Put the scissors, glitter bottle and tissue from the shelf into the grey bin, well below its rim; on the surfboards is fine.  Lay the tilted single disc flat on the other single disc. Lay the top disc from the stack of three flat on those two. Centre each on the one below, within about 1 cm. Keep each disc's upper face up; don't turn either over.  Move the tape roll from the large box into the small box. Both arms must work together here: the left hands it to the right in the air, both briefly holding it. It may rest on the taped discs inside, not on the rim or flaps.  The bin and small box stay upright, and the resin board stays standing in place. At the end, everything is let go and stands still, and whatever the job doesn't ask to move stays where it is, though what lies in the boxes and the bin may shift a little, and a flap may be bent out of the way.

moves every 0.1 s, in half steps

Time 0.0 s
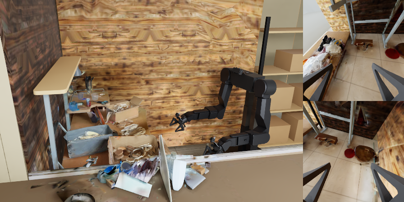C520 R546747772420553472460488591099e651726825 L597743647424549457459515590099e708725690

R502450494496498505500 L491460501506502492500 B500500502
R504402484492496508500 L482422501511504483500
R502364479487496514500 L463370495508504492500
R501358483489498517500 L460356487505504493500
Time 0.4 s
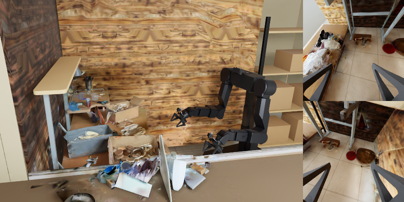C520 R548732769419550469459490591099e650725825 L595732648432563463461512591099e701723686

R499358482489498515500 L468372493507506490500
R496350479487496516500 L473382493507506488500
R493346480486496518500 L471382492507504488500
R497352481486496518500 L470380494507504488500
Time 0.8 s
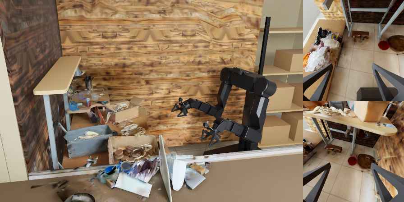C520 R549708766417543464457493590099e645725822 L591712648440574470465509593099e687715675

R500356480487496516500 L470384498509506489500
R502356481487496516500 L471386496507506488500
R502354479487496516500 L473390493509506484500e502262249
R504354480487496516500 L496400459490504467500e501228272
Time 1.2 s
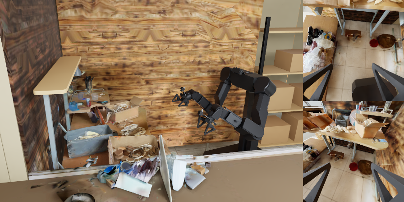C520 R549684763415535460455495589099e635722818 L584692651445582484471499596099e678691651

R506354476485496515500 L492394462497500471500e477244360
R506356476485496515500 L478390480499502478500
R508358475485494515500 L477406497507504479500
R508360477487494514500 L481412489508502477500
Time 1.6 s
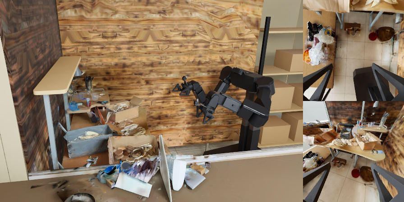C520 R550659760414525456454498589099e622716810 L581672651460591491475499597099e672651634

R507408483491496511500 L490436472498496488500
R505456489492498508500 L498468469496494498500
R505498493 L507514488
R503502493 L507518494
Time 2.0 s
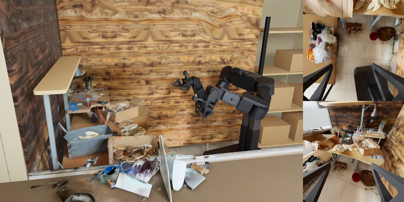C520 R550650759413520454453499588099e616712806 L579665648461591489473501596099e670640633

R503502493 L506508496
R503504493 L506506496
R503504493 L506506496
R503504493 L506506496
R503504493 L506506496
R502504494 L504506495
R502504494 L503504499
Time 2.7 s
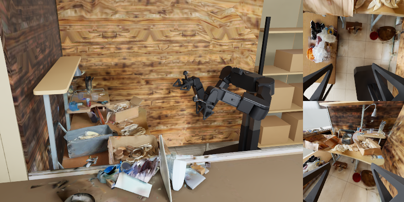C520 R551650759413520454453500588099e616712806 L580666647462592489473500596099e671640633

R502502496
R502502496
R502502496
hold
R502502496
R502502496
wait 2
B505501500
B510502500
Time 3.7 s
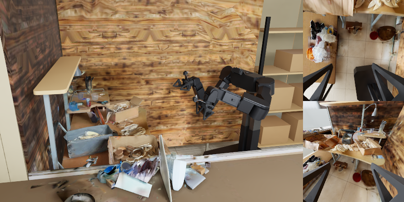C520 R551651758414520454453500588099e616712805 L580666647462592489473500596099e670640633

B514502500
B518503500
B520503499
B520503500
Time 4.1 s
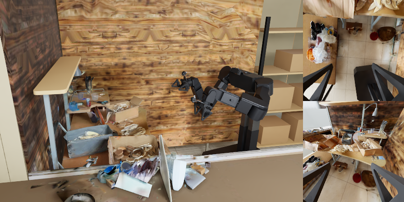C520 R547651756414520454453500588099e613712804 L576666645462592489473500596099e667640631

B520503500
B520503500
B520503500
B520503500
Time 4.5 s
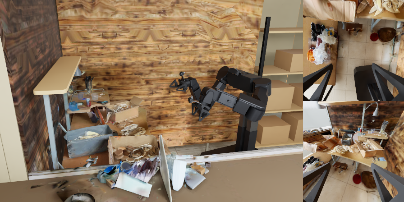C520 R543651754414520454453500588099e608712801 L572666643462592489473500596099e663640629

B520504500
B520504500
B520504500
B520503500
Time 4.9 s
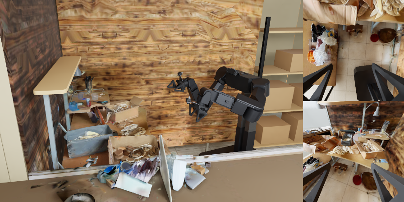C520 R539651751414520454453500588099e605712799 L568666640462592489473500596099e659640626

B520503500
B520503500
B520503500
B520503500
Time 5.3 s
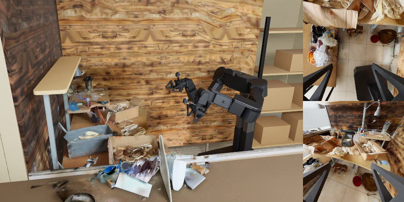C520 R534651749414520454453500588099e600712796 L563666638462592489473500596099e654640624

B520503500
B520503500
B520504500
B520504500
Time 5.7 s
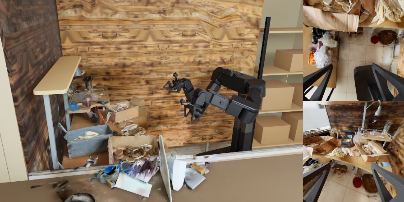C520 R530651746414520454453500588099e595712794 L559666635462592489473500596099e650640621

B520504500
B520503500
B520503500
B520503500
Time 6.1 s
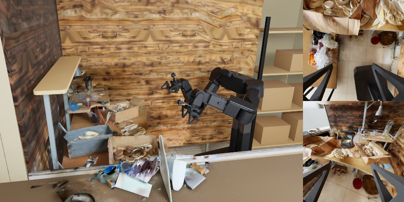C520 R526651744414520454453500588099e592712791 L555666633462592489473500596099e646640619

B520503500
B520503500
B520503500
B520504500
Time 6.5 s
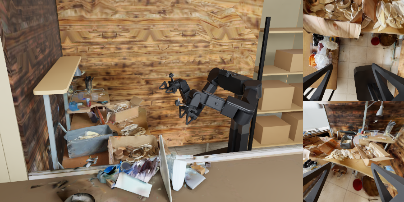C520 R521651741414520454453500588099e587712789 L550666630462592489473500596099e641640616

B520504500
B520504500
B520503500
B520503500
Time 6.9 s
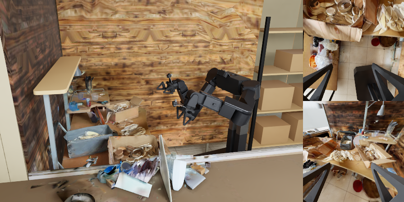C520 R517651739414520454453500588099e583712786 L547666628462592489473500596099e637640614

B520503500
B520503500
B520503500
B520503500
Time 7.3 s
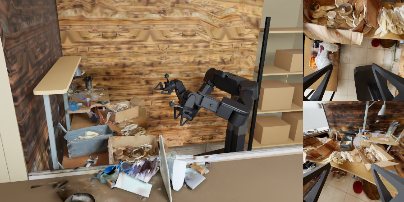C520 R512651736414520454453500588099e578712784 L542666625462592489473500596099e632640611

B520504500
B520504500
B520504500
B520503500
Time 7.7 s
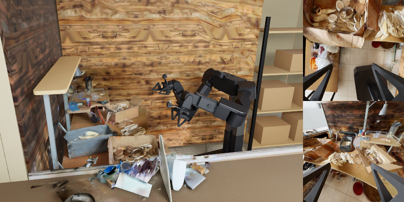C520 R509651734414520454453500588099e574712781 L538666623462592489473500596099e629640609

B520503500
B520503500
B520503500
B520503500
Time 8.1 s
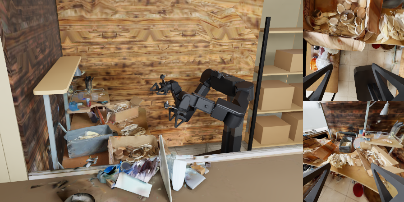C520 R504651731414520454453500588099e570712778 L533666620462592489473500596099e624640606

B520503500
B520504500
B520504500
B520504500
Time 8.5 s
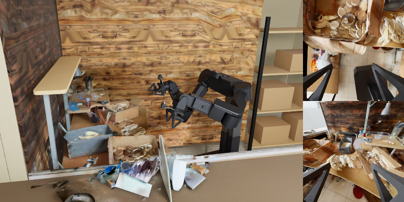C520 R499651728414520454453500588099e565712776 L529666618462592489473500596099e620640604

B520503500
B520503500
B520503500
B520503500
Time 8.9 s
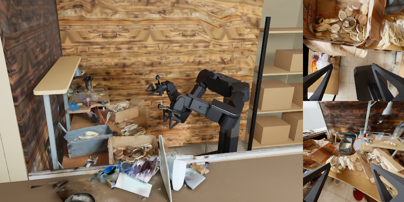C520 R496651726414520454453500588099e561712774 L525666615462592489473500596099e616640601

B520503500
B520503500
B520503500
B520504500
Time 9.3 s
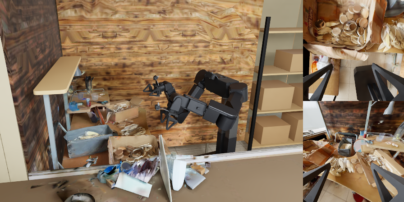C520 R491651724414520454453500588099e557712771 L520666613462592489473500596099e611640599

B520504500
B520504500
B520503500
B520503500
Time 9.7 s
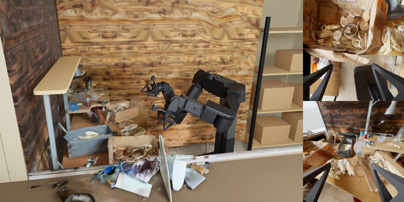C520 R486651721414520454453500588099e552712768 L516666610462592489473500596099e607640596

B520503500
B520503500
B520503500
B520503500
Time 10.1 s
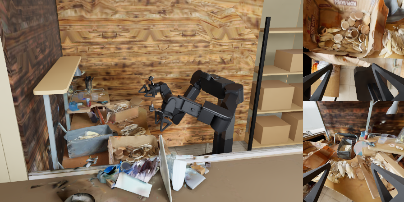C520 R482651719414520454453500588099e548712766 L511666608462592489473500596099e602640594

B520504500
B520504500
B520504500
B520503500
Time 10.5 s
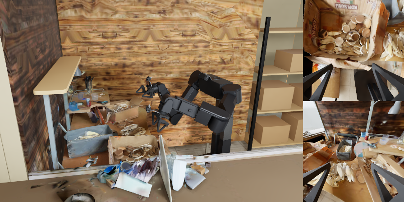C520 R478651716414520454453500588099e544712763 L507666605462592489473500596099e598640591

B520503500
B520503500
B520503500
B520503500
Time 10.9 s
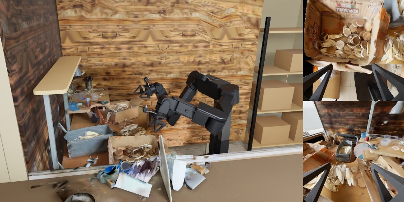C520 R473651713414520454453500588099e539712761 L503666603462592489473500596099e594640589

B520503500
B520504500
B520504500
B520504500
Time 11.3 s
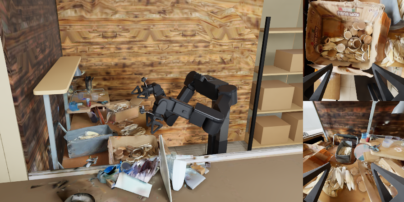C520 R470651711414520454453500588099e535712759 L499666600462592489473500596099e590640586

B520503500
B520503500
B520503500
B520503500
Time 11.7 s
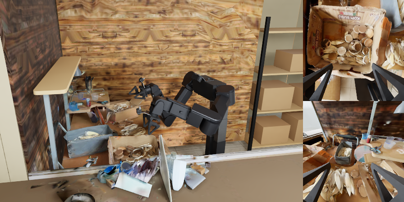C520 R465651708414520454453500588099e531712756 L494666598462592489473500596099e585640583

B520503500
B520503500
B520503500
B515503500
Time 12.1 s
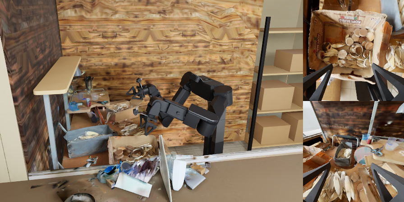C520 R461651706414520454453500588099e527712754 L490666595462592489473500596099e581640581

B510502500
B505502500
hold
hold
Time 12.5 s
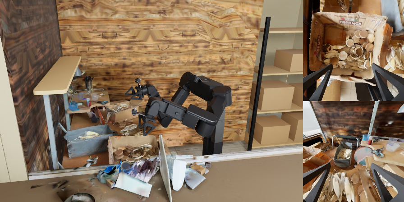C520 R459651705414520454453500588099e525712753 L488666594462592489473500596099e579641580

hold
L492528492503500503460
L487556486508502508460
L491580481511502505460
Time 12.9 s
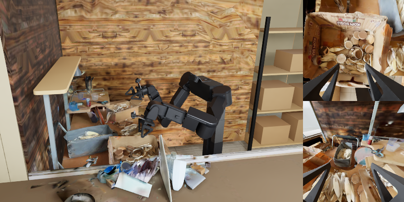C520 R459651705414520454453500588099e525712752 L486673594458591493476497597057e580644580

L498556480508498501471e516504494
L496544474509496504487e516494494
L489542465502498510500
L489562469509500508500
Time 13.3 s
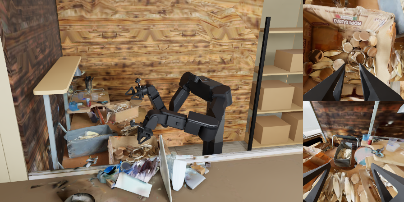C520 R459651705414520454453500588099e525712752 L483683591453588499478489597035e582647579

L501560478508498501500
L499556476506496501500
L489544480506500507500
L491552481507498505500
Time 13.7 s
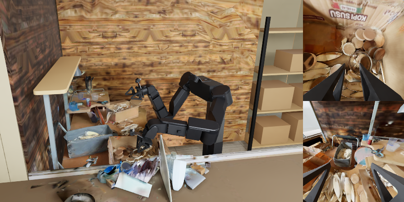C520 R459651705414520454453500588099e525712752 L482695588451587503479485597035e583653580

L498540488
L496526498
L491518507
L490524509
